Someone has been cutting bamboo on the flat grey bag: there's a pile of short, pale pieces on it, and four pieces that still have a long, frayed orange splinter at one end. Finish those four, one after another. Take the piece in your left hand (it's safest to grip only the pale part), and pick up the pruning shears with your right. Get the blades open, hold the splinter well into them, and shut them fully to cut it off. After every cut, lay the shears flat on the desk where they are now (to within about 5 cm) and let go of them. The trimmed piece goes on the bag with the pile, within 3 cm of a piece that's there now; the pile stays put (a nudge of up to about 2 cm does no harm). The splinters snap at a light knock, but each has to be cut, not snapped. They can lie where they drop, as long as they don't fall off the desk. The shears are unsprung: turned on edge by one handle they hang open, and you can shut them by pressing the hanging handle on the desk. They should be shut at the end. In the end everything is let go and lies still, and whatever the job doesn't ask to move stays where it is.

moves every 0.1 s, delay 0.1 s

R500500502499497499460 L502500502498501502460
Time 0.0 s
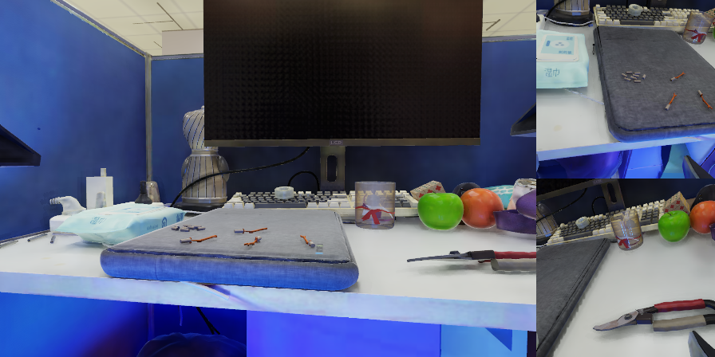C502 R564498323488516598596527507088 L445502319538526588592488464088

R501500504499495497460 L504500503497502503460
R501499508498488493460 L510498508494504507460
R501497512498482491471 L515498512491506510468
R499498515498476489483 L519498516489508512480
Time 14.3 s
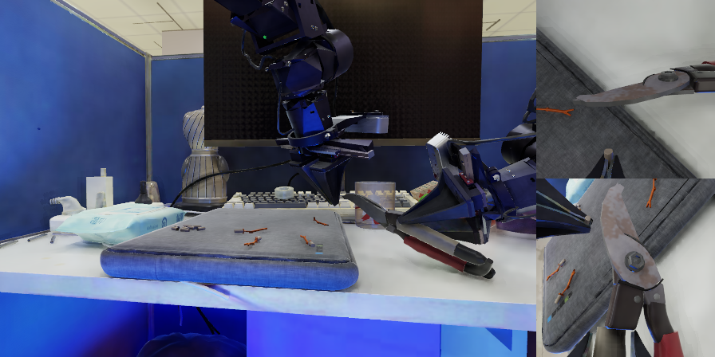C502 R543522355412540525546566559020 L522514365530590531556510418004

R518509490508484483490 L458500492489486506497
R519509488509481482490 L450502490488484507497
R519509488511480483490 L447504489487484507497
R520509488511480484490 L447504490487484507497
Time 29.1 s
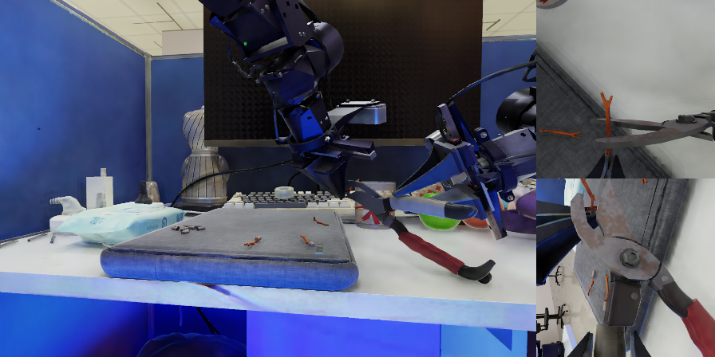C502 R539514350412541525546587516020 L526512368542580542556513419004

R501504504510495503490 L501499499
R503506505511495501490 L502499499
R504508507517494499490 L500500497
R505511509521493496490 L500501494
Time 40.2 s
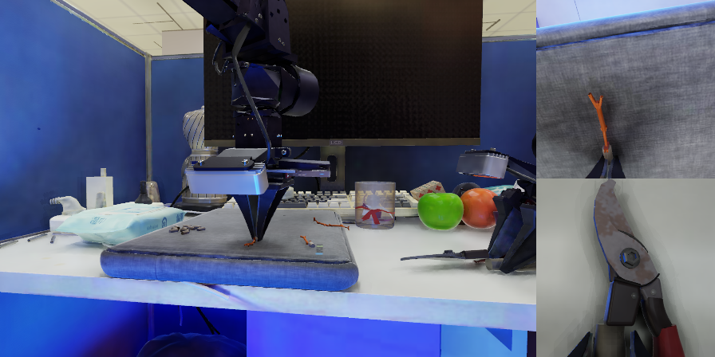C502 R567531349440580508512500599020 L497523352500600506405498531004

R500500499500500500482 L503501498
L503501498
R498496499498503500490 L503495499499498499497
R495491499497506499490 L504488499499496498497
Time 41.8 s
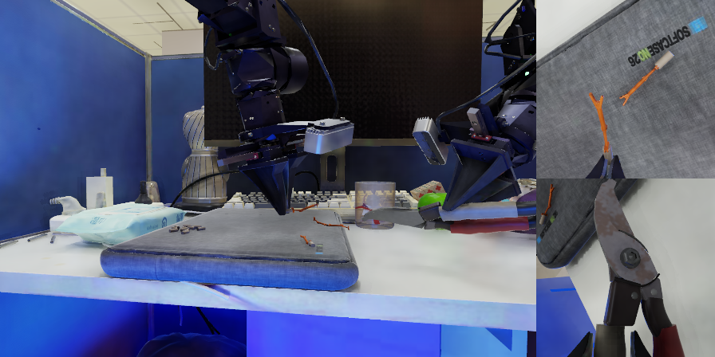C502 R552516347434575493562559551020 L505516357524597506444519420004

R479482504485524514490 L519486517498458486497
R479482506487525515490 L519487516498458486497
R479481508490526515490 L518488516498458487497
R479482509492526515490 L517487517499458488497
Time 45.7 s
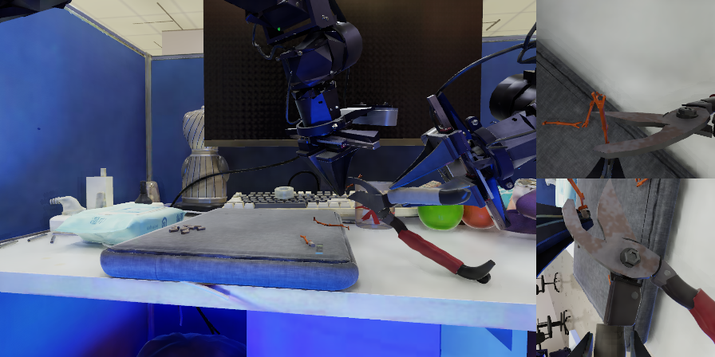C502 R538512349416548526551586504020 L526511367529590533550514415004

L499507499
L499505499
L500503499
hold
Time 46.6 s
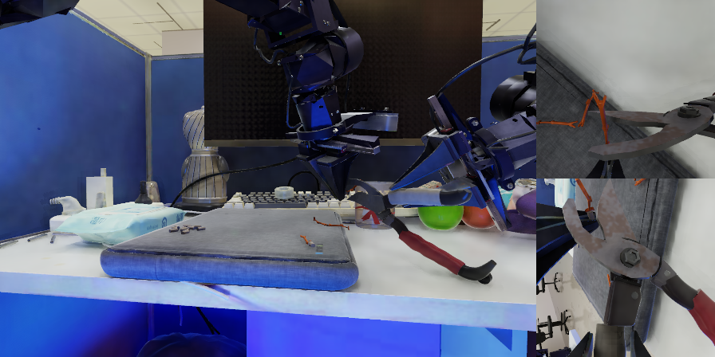C502 R538512349416548525551586504020 L526512367528591532550514415004

R501503502509495504490
R501502502509495504490
R501503502509495504490
R501503503508496504490
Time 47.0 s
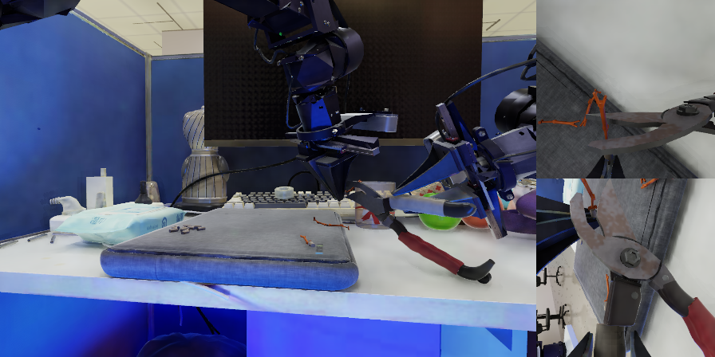C502 R539514350412542525546588515020 L525513367528591532550515415004

R502505504510495502490
R503507504512495501490 L501500498
R504510507517494498490 L500501496
R505512509522493496490 L499502494
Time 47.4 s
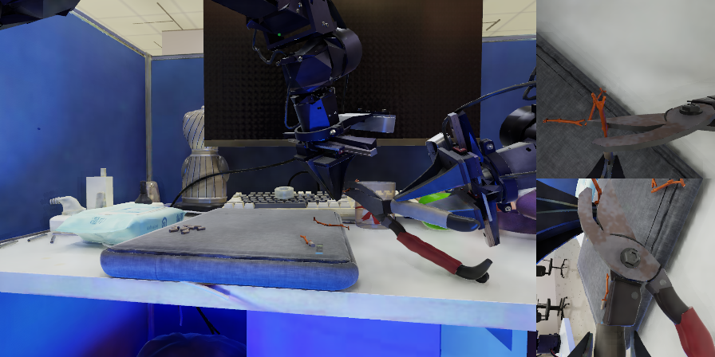C502 R539516351410536524542587526020 L525513368527591532551515415004

R505511510523494495490 L498499497
R505508510523494495490 L495496503
R503505508518496496490 L494496504503499500497
R502503505513497498490 L495496504
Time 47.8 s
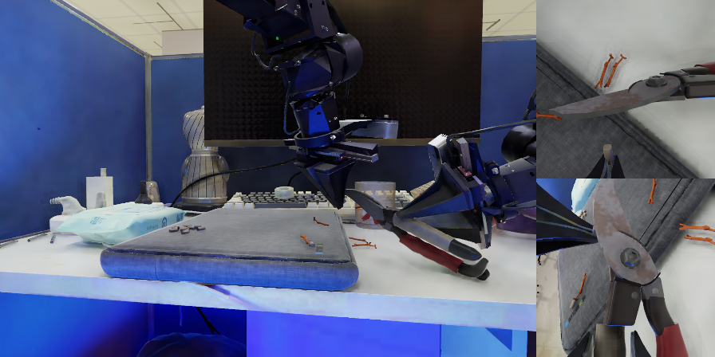C502 R541520354410535526544575549020 L524515364528591530549513414004

R501501504508499499490 L496495505
R501501501504499499490 L496495506
R501502501 L496495506
R501502501 L496495506
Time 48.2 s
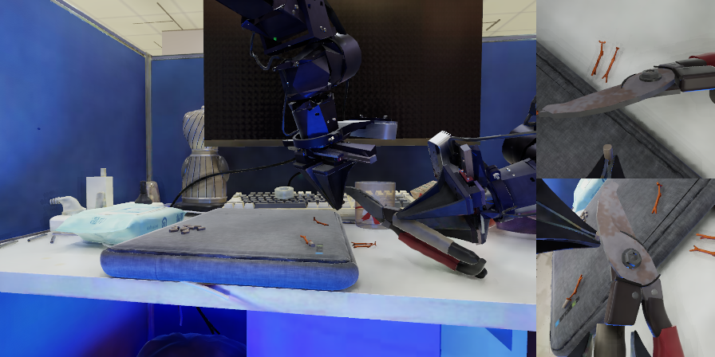C502 R541520355410533527543570557020 L524515364528591530549513414004

R501502501 L496495506
R501502501 L497496505
R501502501 L498498503
R501502501
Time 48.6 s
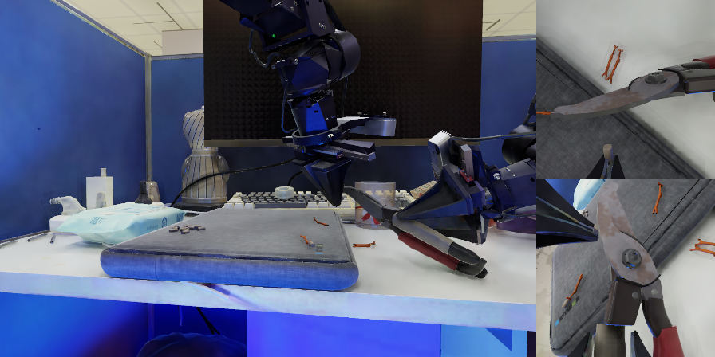C502 R541520355410533527543570557020 L524514365528591531549514414004

R501502501
hold
hold
hold
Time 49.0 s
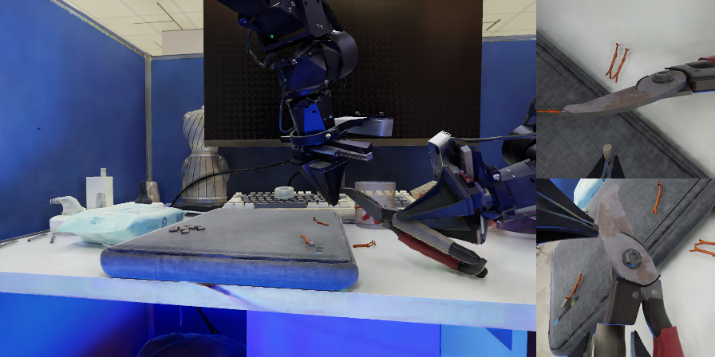C502 R541520355410533527543570557020 L523514366527591532550515415004

hold
hold
R503501499501499498490 L497500499499497500497
R505502498501497495490 L493500498497493500497
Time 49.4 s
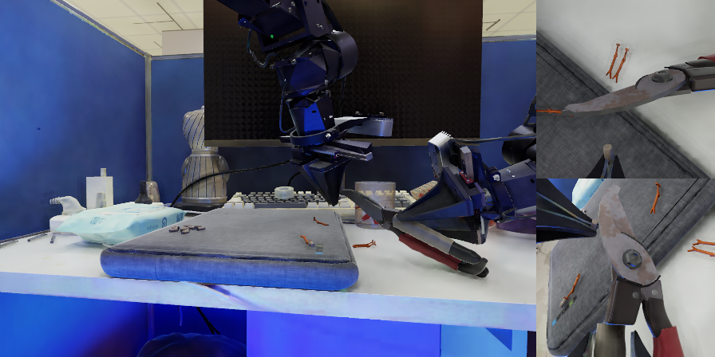C502 R542521355410534527544568558020 L523514366527591532550515415004

R510505495503492490490 L483499496494485500497
R513506492505487487490 L474500494491479501497
R516507488507484485490 L465500494490474501497
R517506486508482484490 L460502493489472502497
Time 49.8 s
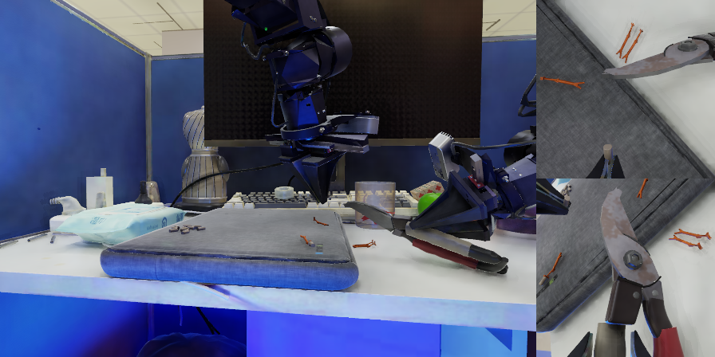C502 R547523355414546521548558566020 L517513364522593530564509424004

R518506486510481484490 L458503493489472502497
R518505487511481485490 L458504493489472502497
R517505488512481487490 L458506492489472502497
R517504490513481489490 L458507492488471502497
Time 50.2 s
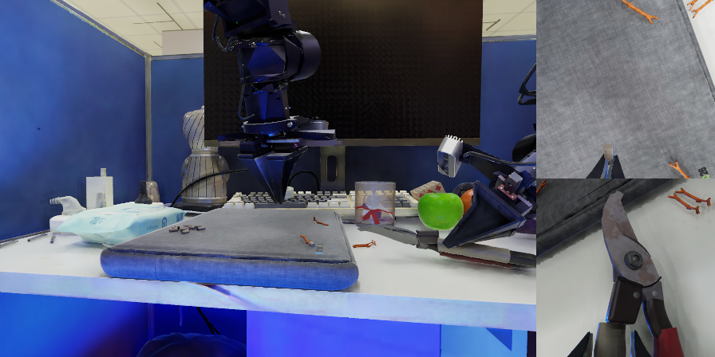C502 R556527352424564511542536584020 L503513362511597524586503450004

R515504491513482491490 L462508493489472502497
R514503491512483492490 L465509493489473502497
R513503491511485493490 L471509493489476501497
R513503492510486493490 L476509492490478501497
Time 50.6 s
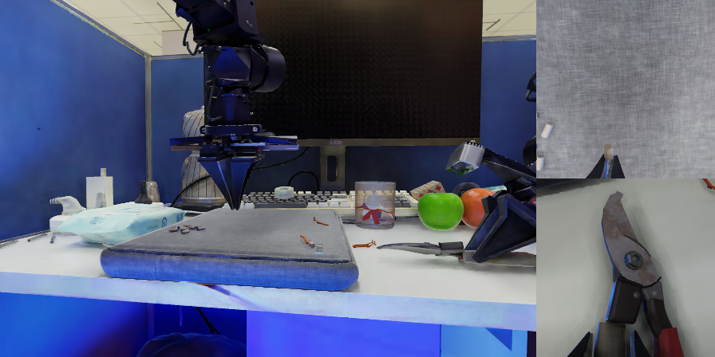C502 R562529351431572507525514596020 L489515362502599514598500482004

R512503492508489494490 L482510492491481501497
R510503492507490495490 L486512493491483501497
R508502492505492496490 L488516494493489501497
R507502493504494496490 L488518494495494501497
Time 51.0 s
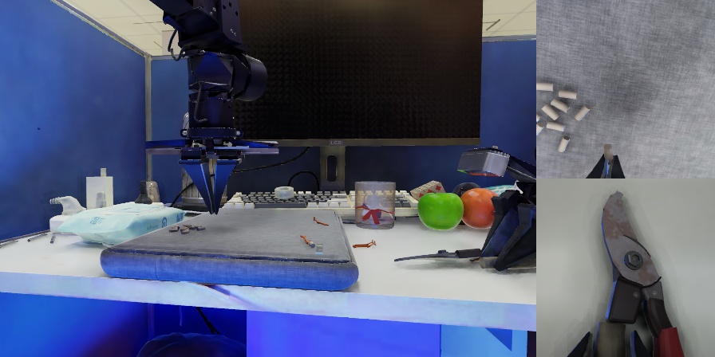C502 R567531350435575508510499599020 L483518361500600506600500505004

R506503493501496496490 L492516495497497501497
R505503494500497497490 L497510498
R504503494498498497490 L499505499
R503502494497500497490 L499503498
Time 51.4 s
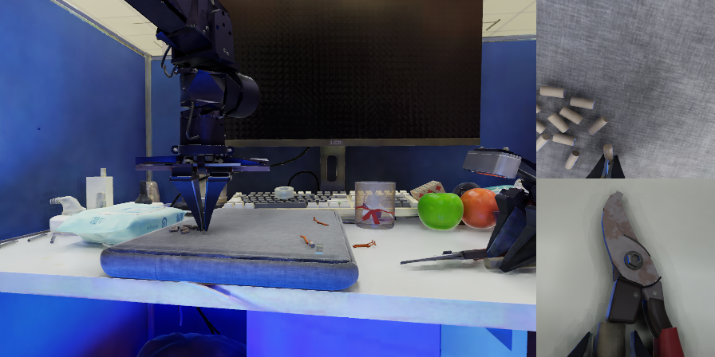C502 R567531350435576508506494600020 L480522360499600504600501508004

R503502494497500497514 L499502497498500500514
R503503494497500498508 L499501497498500500512
R502502494497500498505 L500501497498500500508
R498499495 L499501497
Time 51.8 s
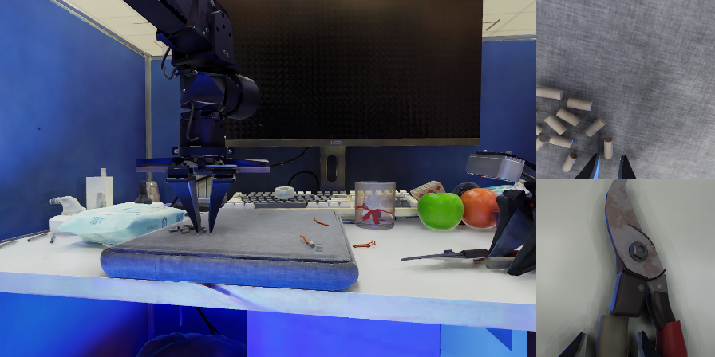C502 R569532350438578507505494600028 L480522360499600504600500508014

R497499497 L499502498
R498499497 L499502499
R498499498 L500502499
R498499498
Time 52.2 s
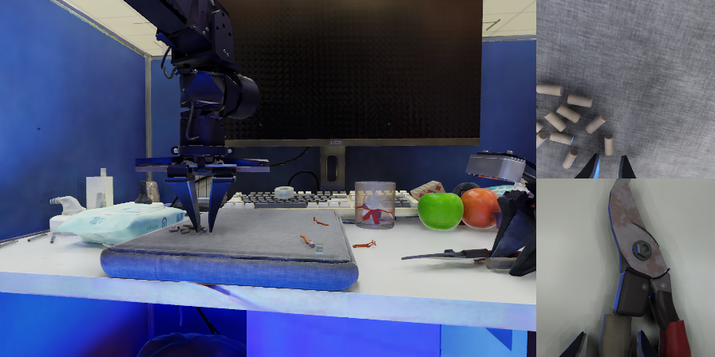C502 R569532349438578507505496600027 L480522360499600503600500508014

hold
hold
hold
hold
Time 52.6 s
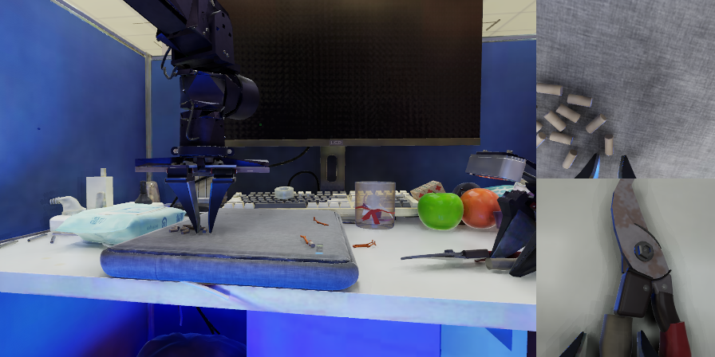C502 R569532348437578506505496600027 L480522360499600503600500508014

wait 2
R504493500 L502493498
R509487500499501500500 L505486497
R515479499499502499500 L521478488503499501509
R518476498498502497500 L535474480504499501509
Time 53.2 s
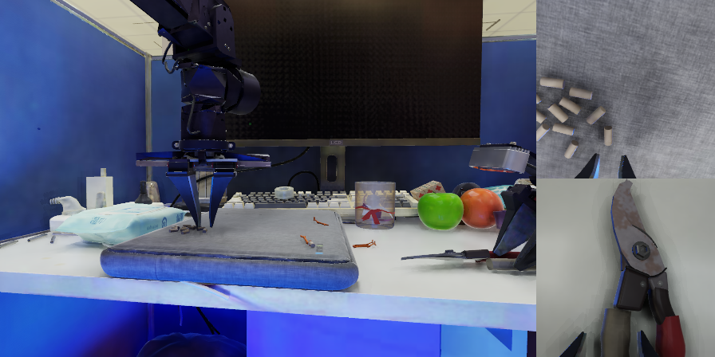C502 R571527348437577506506498600027 L483519358499600504600501508018

R513483498498501496500 L548475472506499501505
R508493498497501496500 L550477471507497501500
R504499499498500497500 L545484473507497501500
R504500501 L540491477506497501500
